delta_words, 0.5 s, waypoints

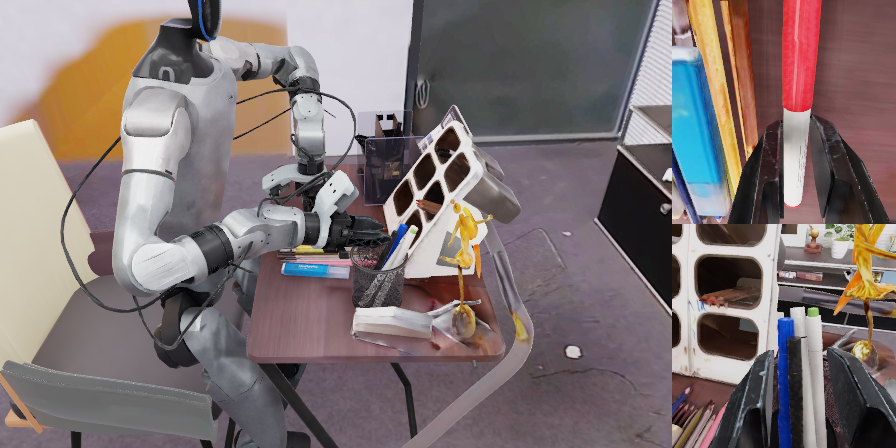R 67 520 735, 93 24 26, 27 0 -96, 31. L -52 641 955, -1 100 -1, -11 1 99, 12. Camera 654, 0 57 82, 100 1 0

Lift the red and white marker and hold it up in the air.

R left 33 up 13 near 5 tipaway 0 open 1 L right 5 up 35 near 4 tipnear 4 ccw 3 tipleft 3 close 12
